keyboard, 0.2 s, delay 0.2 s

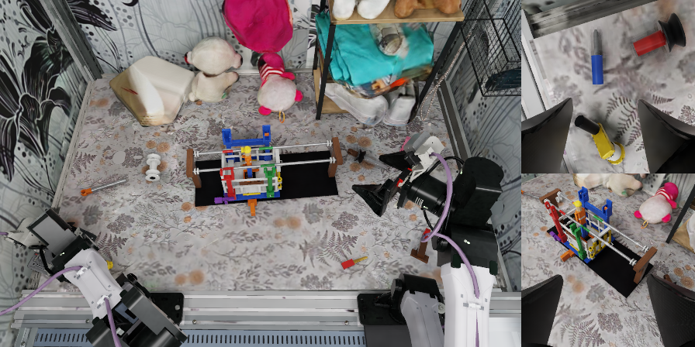R 200 671 373, -72 15 67, 68 0 73, 89. L -500 904 276, -65 72 23, 31 -2 95, 69. Camera 963, -3 87 49, 100 3 0

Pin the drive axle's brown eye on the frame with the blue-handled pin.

L> a1
